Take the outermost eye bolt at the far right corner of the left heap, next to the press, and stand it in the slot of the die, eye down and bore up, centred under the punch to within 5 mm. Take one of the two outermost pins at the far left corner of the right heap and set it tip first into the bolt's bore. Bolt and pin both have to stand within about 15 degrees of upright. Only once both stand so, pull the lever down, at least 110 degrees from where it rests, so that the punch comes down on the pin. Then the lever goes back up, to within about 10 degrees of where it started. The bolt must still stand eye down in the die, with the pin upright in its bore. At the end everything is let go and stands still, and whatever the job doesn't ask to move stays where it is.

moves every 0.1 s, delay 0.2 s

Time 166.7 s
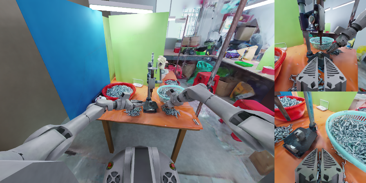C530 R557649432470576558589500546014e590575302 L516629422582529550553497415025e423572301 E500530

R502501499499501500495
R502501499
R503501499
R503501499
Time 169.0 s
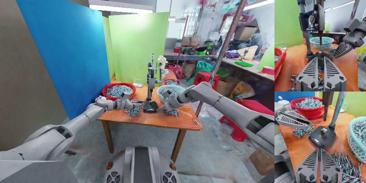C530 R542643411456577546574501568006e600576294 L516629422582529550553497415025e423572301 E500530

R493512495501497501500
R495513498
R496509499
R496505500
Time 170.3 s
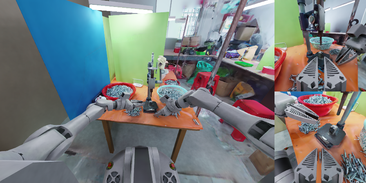C530 R537649406454577543568500573016e601577293 L516629422582529550553497415025e423572301 E500530

R502489503491500489500
R502492503489500487500
R502491505489501487500
R501490505489501487500
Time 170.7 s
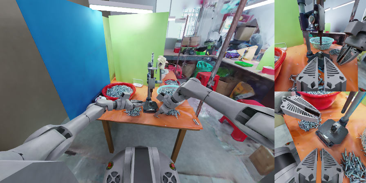C530 R538649404465588532568500573016e594571303 L516629422582529550553497415025e423572301 E500530

R500491505489500487500
R498489507494500493500
R497487508
R500495503
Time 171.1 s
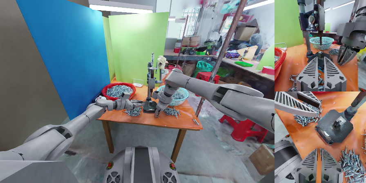C530 R540649403482597517568500574016e581560316 L516629422582529550553497415025e423572301 E500530

R501498501
R501498501
R500498500
hold
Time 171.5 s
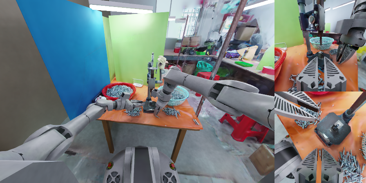C530 R539647404482597517568500573016e579557318 L516629422582529550553497415025e423572301 E500530

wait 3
R501502500500499500500
R502504500500497500500
R502504500
R502504501501498500500
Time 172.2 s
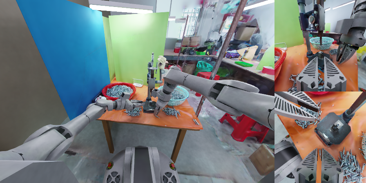C530 R539647404482597516567500574016e579557318 L516629422582529550553497415025e423572301 E500530

R502505500501497500500
R501506499500497500500
R500506499
R500505500
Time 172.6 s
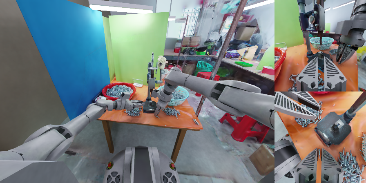C530 R540648404482597516565499576016e580557317 L516629422582529550553497415025e423572301 E500530

R499503501
R499502500
R499502499500499500495e502497501
R499502499500499500495
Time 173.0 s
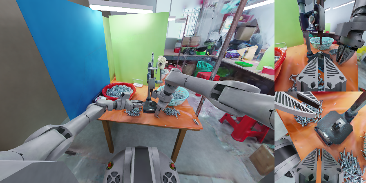C530 R541650404482597516565500576016e580558317 L516629422582529550553497415025e423572301 E500530

R499500502501500500494
R499500501500500500495
R499501499500500500495
R500502498500500500495
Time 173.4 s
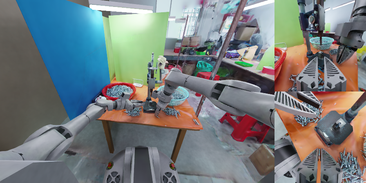C530 R540650404482597516564499577008e580557317 L516629422582529550553497415025e423572301 E500530

R500502498500500500495
R501501499499500500495
R501501499499500500506
hold
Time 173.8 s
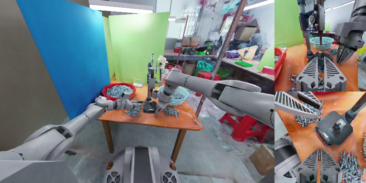C530 R540650404482597517564499577006e581557317 L516629422582529550553497415025e423572301 E500530

hold
hold
R500490499
R500478499501500500500
R498475504505503502500
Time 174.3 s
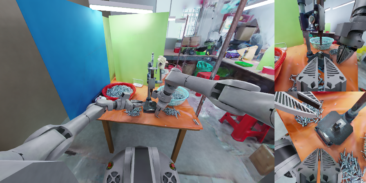C530 R540649404482597516564500577006e581557317 L516629422582529550553497415025e423572301 E500530

R498479509509506504500
R500491505512508506500
R499497503513510507500
R500504500513510506500
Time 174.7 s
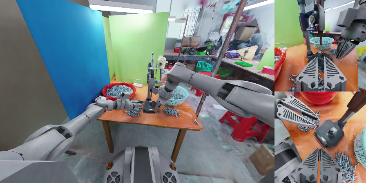C530 R538639408478594527568495573006e586559315 L516629422582529550553497415025e423572301 E500530

R496506498513509507500e510540464
R495504499513509507500e508537462
R497499505515510507500
R494498504515509508500
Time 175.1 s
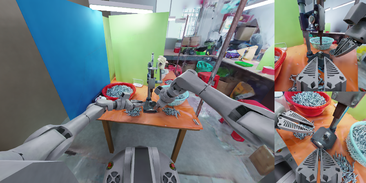C530 R538636412475584549579488561006e590574302 L516629422582529550553497415025e423572301 E500530

R490500502514509508500
R493498505514510508500
R492496506515510508500e496524460
R494494506516510508500e496520461
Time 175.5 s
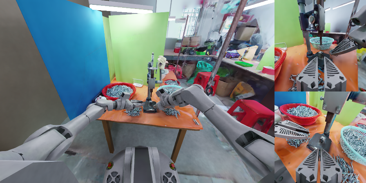C530 R536634416475568569588485546006e589587287 L516629422582529550553497415025e423572301 E500530

R494493506515509508500
R495494507515509508500
R495493508516510508500
R495495507515510508500
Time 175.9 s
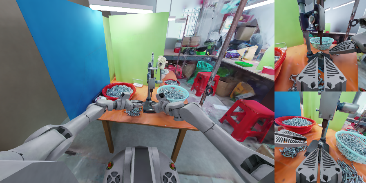C530 R534630420480549585594486530006e586595273 L516629422582529550553497415025e423572301 E500530

R495493507515510509500
R496492508516511508500
R496492508516511508500
R496491508515510509500
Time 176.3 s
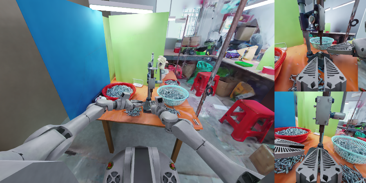C530 R533626425488527596599492514006e577600264 L516629422582529550553497415025e423572301 E500530

R496490509516510509500
R497493506510506505500
R498494504504502502500
R502494502
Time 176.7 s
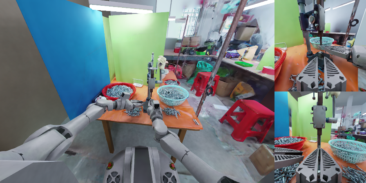C530 R531624427499507600600501501006e565601263 L516629422582529550553497415025e423572301 E500530

R502494501
R502494501
R501495501
R501497501
